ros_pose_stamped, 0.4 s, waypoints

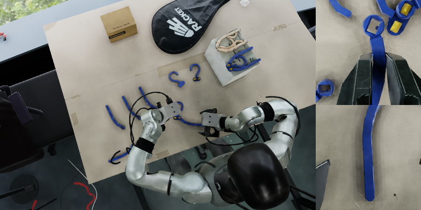R 187 -12 47, 29 56 -77, 88 -47 -1, 76. L 267 109 37, 1 -44 -90, -100 -4 0, 10. Camera 172 190 942, 17 -7 -98, -36 -93 0
right_pose: {position: {x: 0.1873, y: -0.0121, z: 0.0473}, orientation: {x: -0.808, y: -0.483, z: -0.287, w: 0.177}}
right_gripper: {position: 0.0760}
left_pose: {position: {x: 0.2672, y: 0.1087, z: 0.0370}, orientation: {x: 0.702, y: -0.676, z: 0.160, w: 0.157}}
left_gripper: {position: 0.0103}

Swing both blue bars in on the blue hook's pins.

right_pose: {position: {x: 0.1893, y: -0.0140, z: 0.0476}, orientation: {x: -0.809, y: -0.482, z: -0.288, w: 0.174}}
right_gripper: {position: 0.0762}
left_pose: {position: {x: 0.2634, y: 0.1085, z: 0.0353}, orientation: {x: 0.697, y: -0.682, z: 0.158, w: 0.155}}
left_gripper: {position: 0.0000}
